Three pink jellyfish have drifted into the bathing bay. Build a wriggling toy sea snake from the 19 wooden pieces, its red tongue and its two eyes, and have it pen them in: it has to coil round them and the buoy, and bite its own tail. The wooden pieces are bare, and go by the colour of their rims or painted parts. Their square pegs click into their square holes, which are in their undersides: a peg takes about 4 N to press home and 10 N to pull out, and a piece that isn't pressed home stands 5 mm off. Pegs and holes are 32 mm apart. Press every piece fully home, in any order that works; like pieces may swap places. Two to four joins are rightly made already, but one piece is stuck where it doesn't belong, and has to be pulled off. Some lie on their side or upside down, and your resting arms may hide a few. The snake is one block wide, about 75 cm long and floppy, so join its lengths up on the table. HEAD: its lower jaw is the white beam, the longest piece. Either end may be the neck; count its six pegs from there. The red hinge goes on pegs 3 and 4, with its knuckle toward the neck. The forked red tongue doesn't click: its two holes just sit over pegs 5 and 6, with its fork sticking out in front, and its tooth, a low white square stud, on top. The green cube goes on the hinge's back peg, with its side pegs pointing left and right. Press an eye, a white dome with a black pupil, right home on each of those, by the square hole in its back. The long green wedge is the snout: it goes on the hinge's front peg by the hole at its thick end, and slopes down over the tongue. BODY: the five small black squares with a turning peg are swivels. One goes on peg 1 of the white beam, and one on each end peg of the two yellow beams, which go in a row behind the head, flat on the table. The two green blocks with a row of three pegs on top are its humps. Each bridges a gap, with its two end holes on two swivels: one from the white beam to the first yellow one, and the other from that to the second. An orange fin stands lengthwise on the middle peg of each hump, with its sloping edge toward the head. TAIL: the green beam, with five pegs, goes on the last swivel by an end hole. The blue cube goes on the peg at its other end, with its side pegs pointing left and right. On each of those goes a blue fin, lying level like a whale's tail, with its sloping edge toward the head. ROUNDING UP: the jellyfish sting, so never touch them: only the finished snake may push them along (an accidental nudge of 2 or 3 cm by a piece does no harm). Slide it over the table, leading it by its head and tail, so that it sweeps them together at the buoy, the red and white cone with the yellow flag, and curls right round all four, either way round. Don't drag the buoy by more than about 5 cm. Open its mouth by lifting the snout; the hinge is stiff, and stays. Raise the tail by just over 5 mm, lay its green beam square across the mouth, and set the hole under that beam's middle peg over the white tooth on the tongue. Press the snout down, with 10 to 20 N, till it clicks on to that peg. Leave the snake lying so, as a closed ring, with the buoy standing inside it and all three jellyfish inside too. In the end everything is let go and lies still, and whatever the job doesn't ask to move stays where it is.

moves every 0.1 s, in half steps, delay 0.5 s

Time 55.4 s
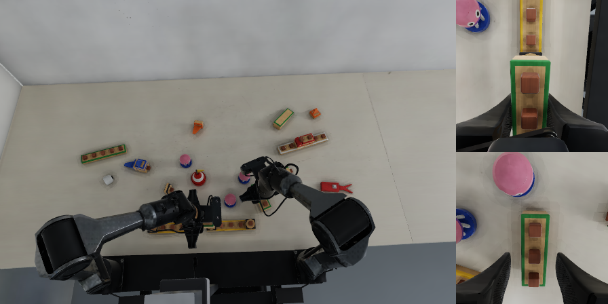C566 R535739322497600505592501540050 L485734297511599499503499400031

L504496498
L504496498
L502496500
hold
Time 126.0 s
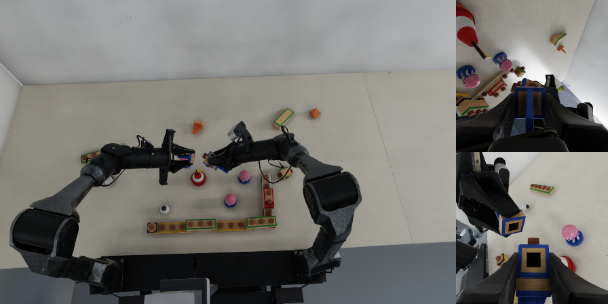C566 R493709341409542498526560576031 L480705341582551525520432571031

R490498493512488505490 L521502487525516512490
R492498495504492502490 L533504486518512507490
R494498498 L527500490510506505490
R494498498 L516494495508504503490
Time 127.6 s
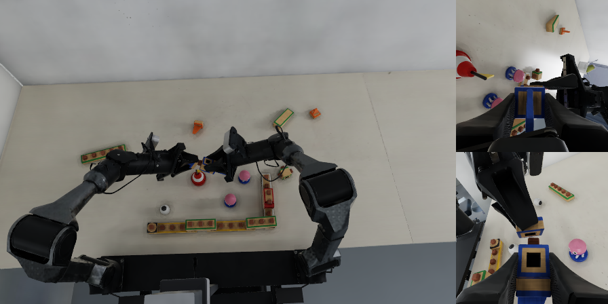C566 R490709337409541489506537593031 L482707338579555526548417528031

L506502500
L510504501
L510504501
L508504503
L504504502
L502504502
L502504502
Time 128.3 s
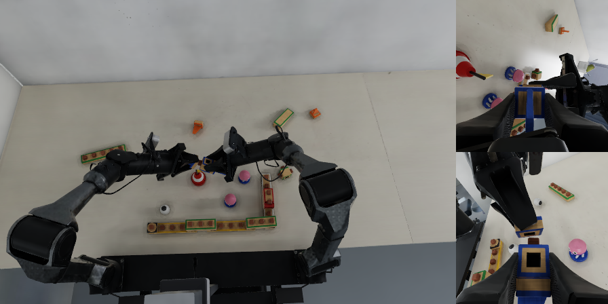C566 R490709337409541489506537593031 L482707338579555526549417527031

L502504504
L502506504
L500506504
L498508504
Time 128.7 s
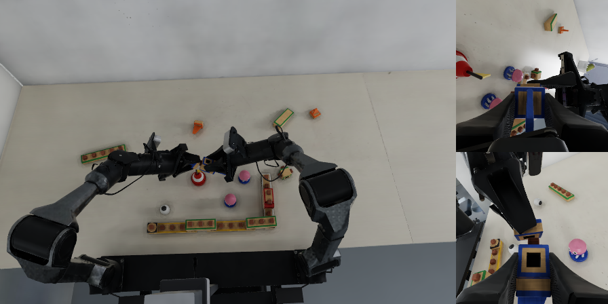C566 R490709337409541489506537593031 L483707338579555526549417527031

L496506506498498502490
L495508508
L496508506
L498508502
L502508500498502500490
L500508500
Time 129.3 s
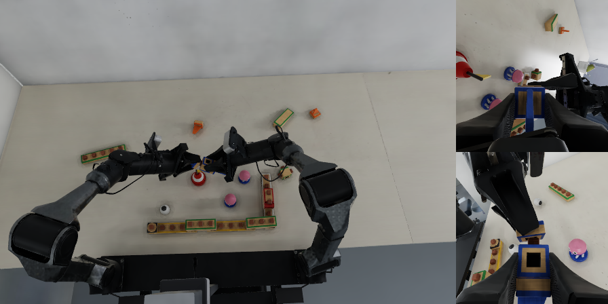C566 R490709337409541489506537593031 L483708338579555526549417527031

L500506500
R500496498 L500504500
R500496498
R500496498
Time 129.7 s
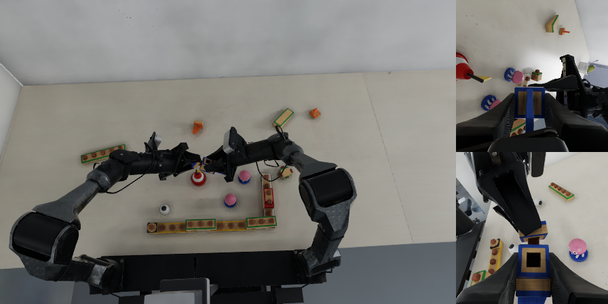C566 R490709337409541489506537593031 L483708338579555526549417528031

R500496498
R498496498
R498496498
R498496498
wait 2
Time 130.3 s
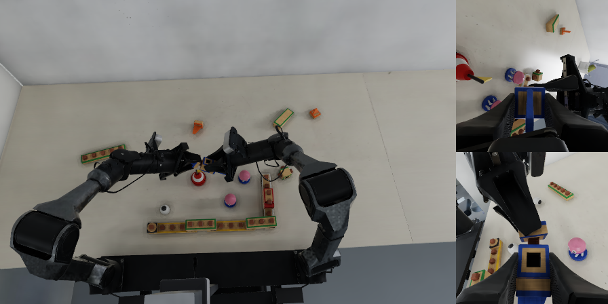C566 R490710337410541490506537593031 L484709339579555526549417528031

L500500500500500498490
L498500500498500496490
L498500500497502490490
L500500500495504486490
L500500500495506482490
L500500500493506482490
L498500500493508480490
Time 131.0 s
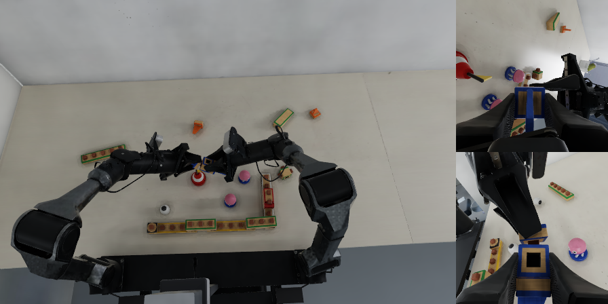C566 R490709337409541490506537593031 L484709338580555525549417528031

L498498500493508480490
L504500498497506486490
L512502497498502494490
R498494502502500502490 L515504491498504498490
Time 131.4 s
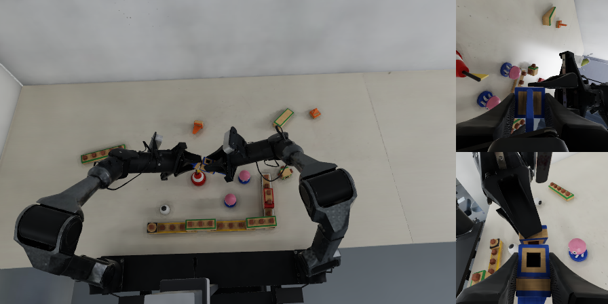C566 R490709337409541490506537593031 L484709338585549521543414529031

R492488501502500504490 L515506487
R490482499502498506490 L517506481496506498490
R486478501503498508490 L520508477496508498490
R486478501503498508490 L518508477496508498490
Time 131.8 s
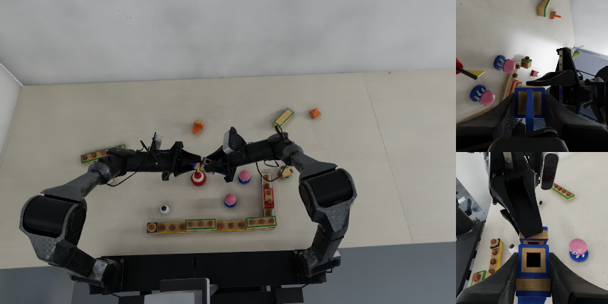C566 R490709337409541489506537593031 L484709338589542516536412530031

R484474501503498508490 L518508473496508500490
R482470501505498510490 L520510471494506502490
R480468501505498510490 L520510469492506501490
R482468501505498510490 L520510469492506501490
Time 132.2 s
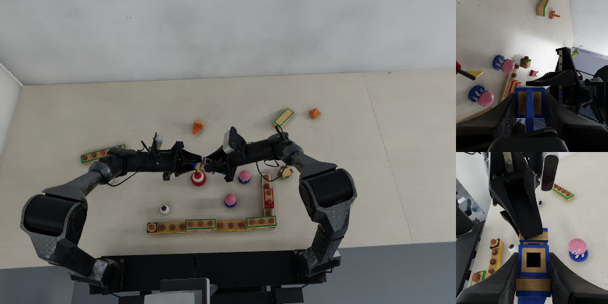C566 R490709337409541489506537593031 L485709338590541516535411530031

R482470501503498510490 L520510469494506502490
R482470501503498510490 L518510471496512498490
R482468501503498510490 L516510473498518496490
R482468501503498510490 L516510473498516496490
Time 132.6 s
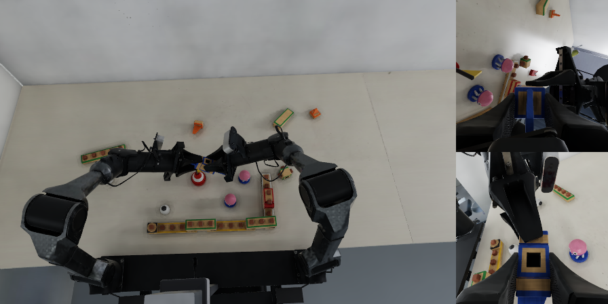C566 R490709337409541489506537593031 L486709338590541516535411530031

R480468499503498510490 L516508473496514498490
R480468499505498510490 L518508469496512500490
R480468499505498510490 L518508467494508502490
R480468499505498510490 L518508469494508502490
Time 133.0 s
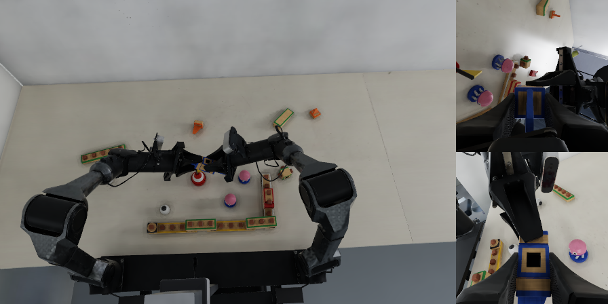C566 R490709337409541490506537593031 L486709338590541516535411530031

R480468499505498510490 L518508469494508502490
R480468499505496510490 L518508467494510500490
R480468499505496510490 L518508467494510500490
R480468499505498510490 L518508467494510500490
R482468499505498510490 L518508467494510500490
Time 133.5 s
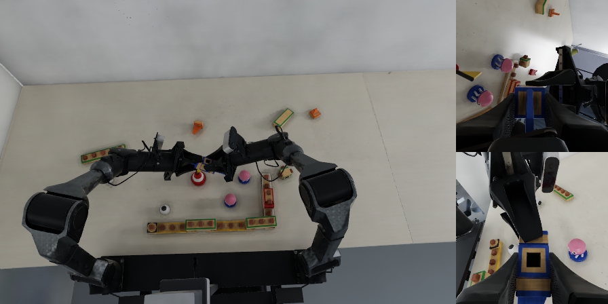C566 R490709337409541490506537593031 L486710338590540515535411530031

R480468499505496510490 L518508467494510500490
R480468499505496510490 L518508467494510500490
R496488500502498504490 L505502486498502502490
R510508501500500498490 L490496505500496502490
R508506501 L492498503
R508502501 L492498501
R506504498 L494498500
R504504498 L496498500
R504502498 L496498500
R504504498 L494498500
R504504498 L496498500
R504504498 L496498500
R506504500 L496500502
R504504500 L496500502
R504506502 L498502502
R504506502 L498502502
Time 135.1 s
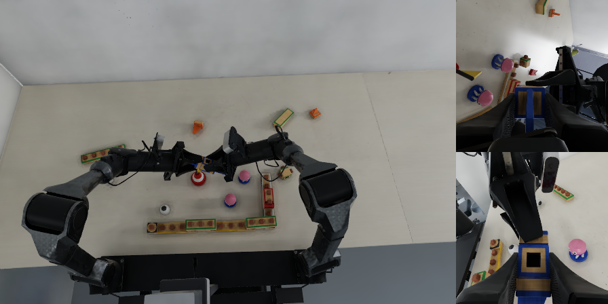C566 R490709337409541490506537593031 L486709338590541515535411530031

R504506502 L498502504
R504504502 L498502504
R504504502 L498502504
R504504502 L496500504
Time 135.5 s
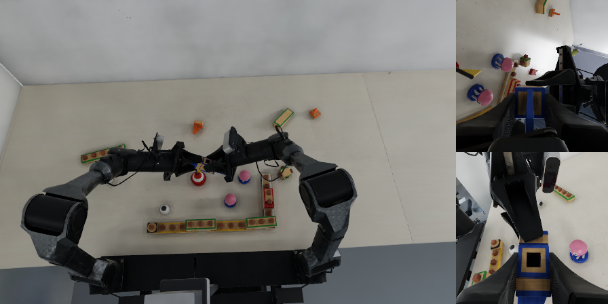C566 R490709337409540489505537593031 L486709338590541515535411530031

R500502500 L498498502
R496500498500500500490 L500498500500500498490
L498498502500500498516
L498498502500500500516
L498498502500500500513
R494498500 L506496494
R494496502 L511494489500506496500
R494496502 L511494489500506496500
R496496502 L509494491500506496500
R498496504 L507494492
R498498504 L506496494
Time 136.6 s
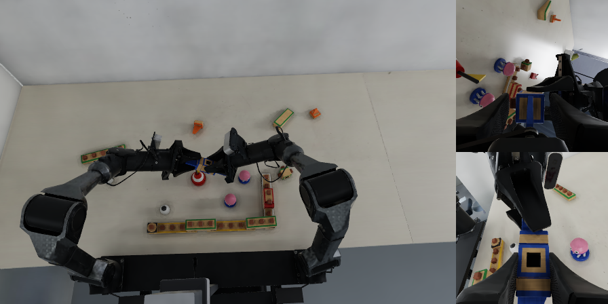C566 R490709336409541489505537593031 L484710339589542518535412532045

R498496504 L488490495
R498496504 L470484494
R498496504492504499490 L451476489492496499500
R498498506484508499490 L439472488482488501500
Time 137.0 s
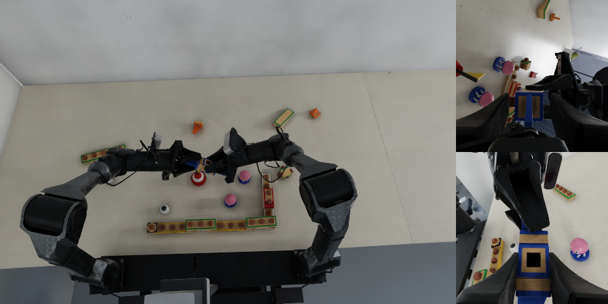C566 R490709336409541489505537593031 L484709339590541516535411531045

R496498506470516498490 L451478489464478500500
R496498506460520495490 L466484492452470499500
R495498508448526495490 L480490495444464496506
R495498508440528494490 L484492497442460496506
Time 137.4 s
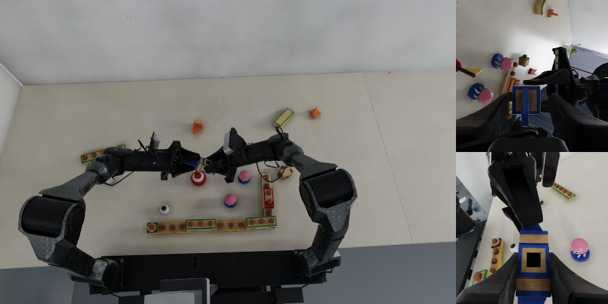C566 R490709336409541489505537593031 L482707338590540515534411530045

R495496508436530494490 L482494503442456496500
R493496508434532494490 L482494505442454494500
R493498508434532494490 L482494505444454494500
R493496510434532496490 L480494507448454493500
